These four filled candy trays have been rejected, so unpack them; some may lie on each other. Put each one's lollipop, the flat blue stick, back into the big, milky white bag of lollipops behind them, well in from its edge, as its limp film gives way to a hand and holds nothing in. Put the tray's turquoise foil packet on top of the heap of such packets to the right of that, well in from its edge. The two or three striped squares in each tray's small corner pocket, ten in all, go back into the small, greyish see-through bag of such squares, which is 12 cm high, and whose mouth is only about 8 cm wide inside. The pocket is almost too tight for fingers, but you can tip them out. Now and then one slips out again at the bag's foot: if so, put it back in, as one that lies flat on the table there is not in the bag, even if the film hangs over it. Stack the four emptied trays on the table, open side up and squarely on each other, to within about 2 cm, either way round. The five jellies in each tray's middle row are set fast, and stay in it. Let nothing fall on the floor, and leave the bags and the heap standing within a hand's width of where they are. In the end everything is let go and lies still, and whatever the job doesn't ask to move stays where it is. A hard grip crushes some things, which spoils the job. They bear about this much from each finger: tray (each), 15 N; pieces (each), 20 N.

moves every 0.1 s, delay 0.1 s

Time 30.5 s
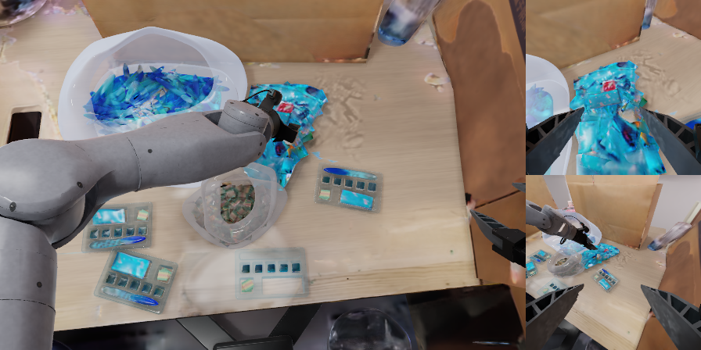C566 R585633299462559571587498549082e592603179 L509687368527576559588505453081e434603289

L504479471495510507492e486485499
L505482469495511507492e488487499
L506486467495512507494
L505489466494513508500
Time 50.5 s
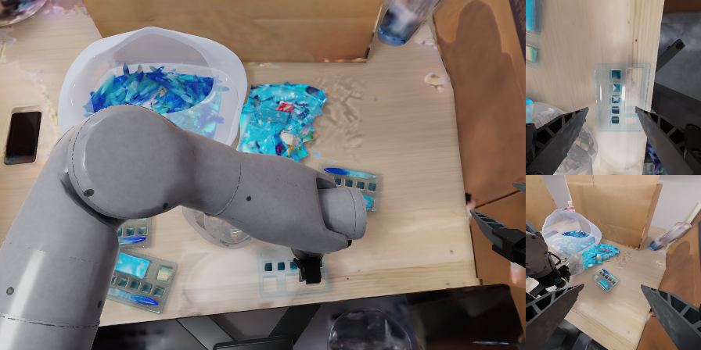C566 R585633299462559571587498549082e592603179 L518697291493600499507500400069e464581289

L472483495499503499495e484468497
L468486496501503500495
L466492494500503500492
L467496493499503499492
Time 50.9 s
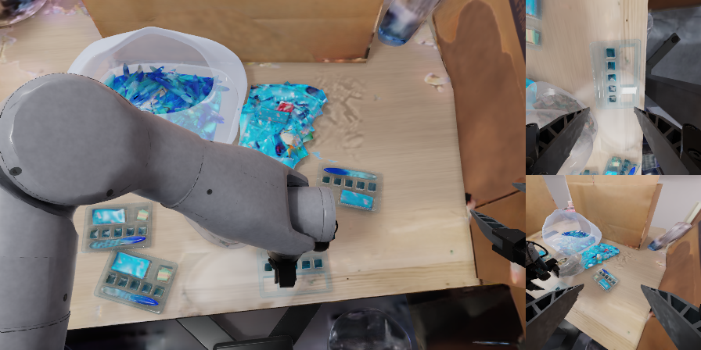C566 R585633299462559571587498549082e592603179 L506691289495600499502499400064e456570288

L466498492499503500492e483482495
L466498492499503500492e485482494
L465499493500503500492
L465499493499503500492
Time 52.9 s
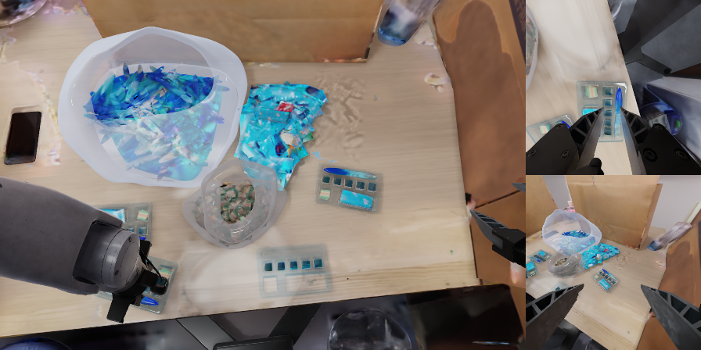C566 R585633299462559571587498549082e592603179 L440696275498600495478495403023e416557277

L488511498
L487511497
L490509498500501500500
L494505499
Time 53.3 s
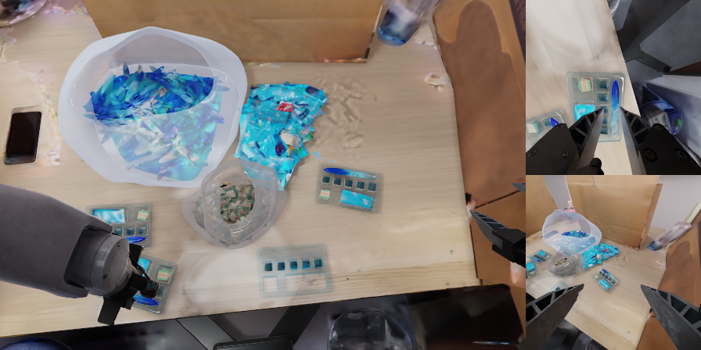C566 R585633299462559571587498549082e592603179 L435700274498600495477495403023e415560278

L496504499
L496505499
L495506499
L495506499
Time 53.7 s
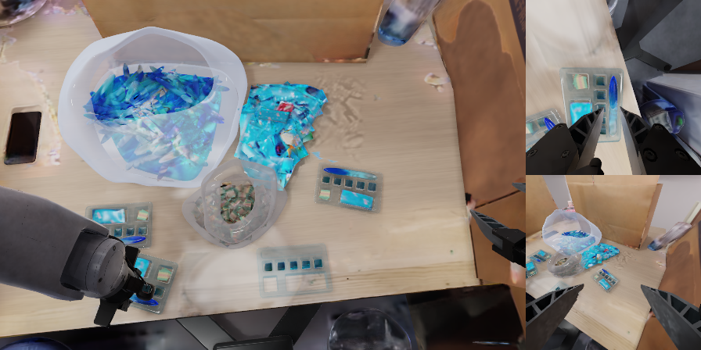C566 R585633299462559571587498549082e592603179 L433702273498600495476495403023e414562278

L495506500
L496505500
L498502500
hold
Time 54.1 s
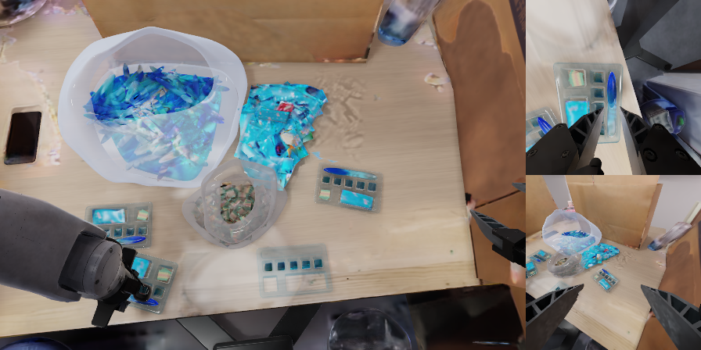C566 R585633299462559571587498549082e592603179 L432704273498600495476494403023e414563279

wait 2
L499503501500501499500
L497505501
L496505501500501500500
L497506500
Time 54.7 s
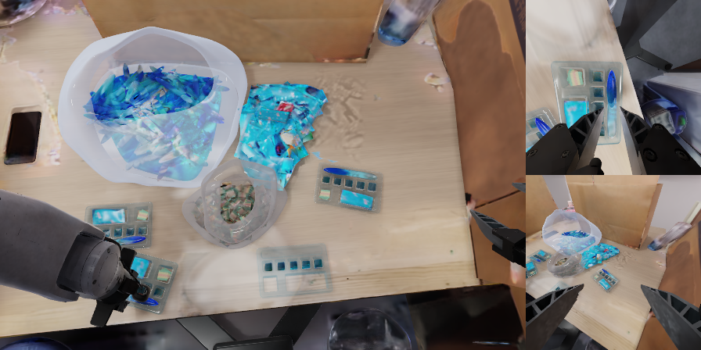C566 R585633299462559571587498549082e592603179 L431705273499600495475495403023e414564279

L498507500500501500500
L498506500
L499504500
L500503500
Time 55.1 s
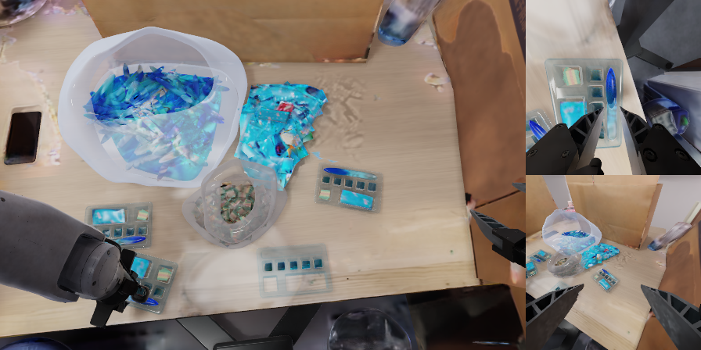C566 R585633299462559571587498549082e592603179 L430707273499600495474495404023e413566280

L500502500
L500502501
L500502501
L501503501
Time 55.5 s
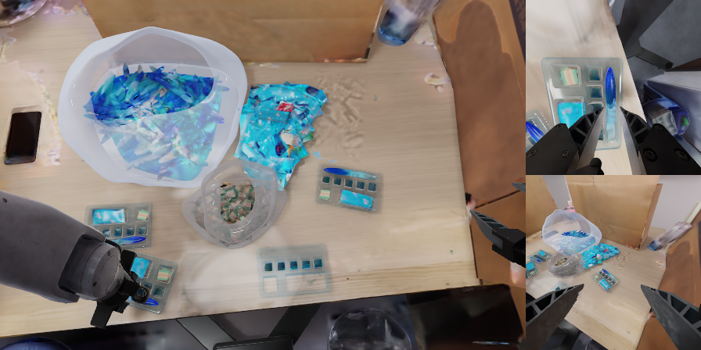C566 R585633299462559571587498549082e592603179 L430708273499600495474495404023e413567280

L501503501
L500500500
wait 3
L500500500500500500495
L500500500500500500495
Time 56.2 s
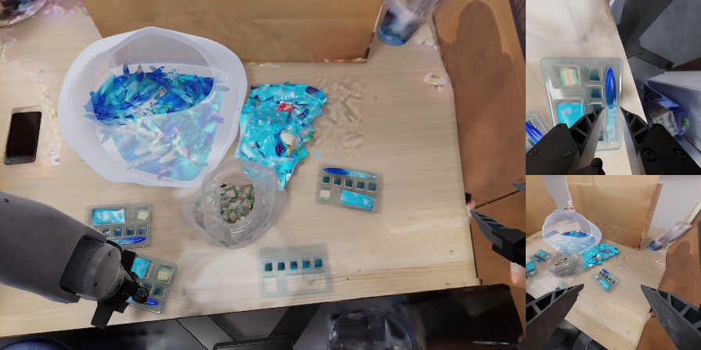C566 R585633299462559571587498549082e592603179 L430709273499600495474495404022e414568280

L500500500500500500492
L500500499500500500492
L500500499500500500493
L500500499500500500494
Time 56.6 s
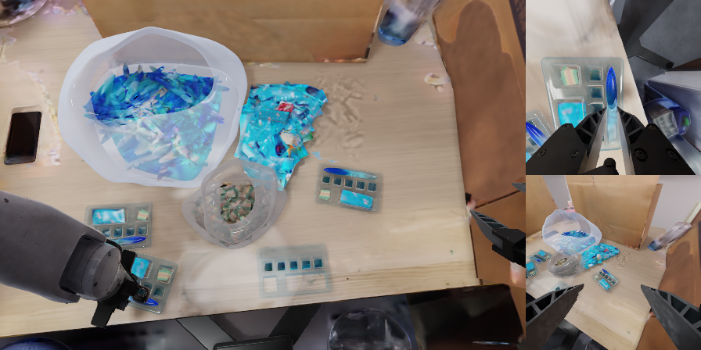C566 R585633299462559571587498549082e592603179 L430709273499600495474495404014e413568280

L500500500500500500495
L500500500500500500495
L500500500500500500506
hold
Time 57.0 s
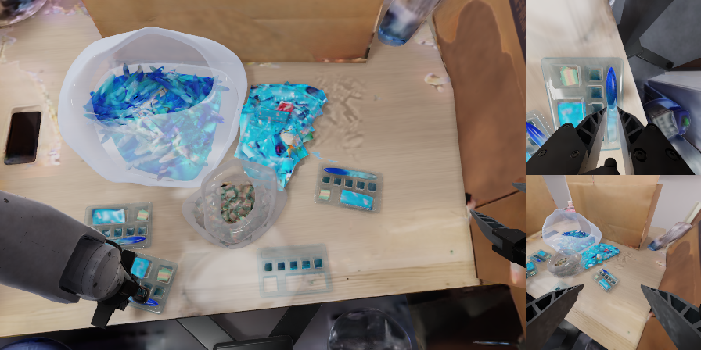C566 R585633299462559571587498549082e592603179 L430709273499600495474495404014e413568280

hold
hold
L500493500
L500487501
L500481510501499500500
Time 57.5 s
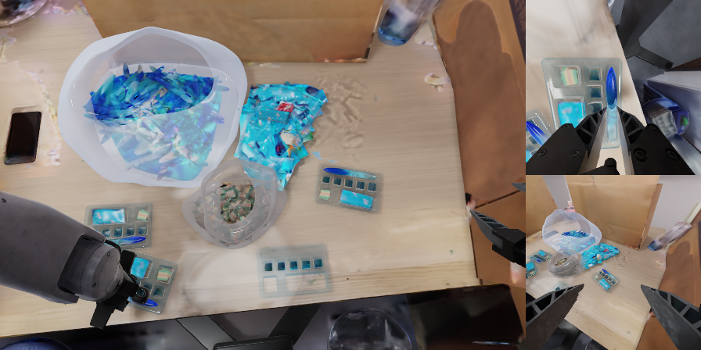C566 R585633299462559571587498549082e592603179 L430707273499600495474495404014e413566279

L500478517503498499500
L501475523504497499500
L500474524504496499500
L501474528505497499500
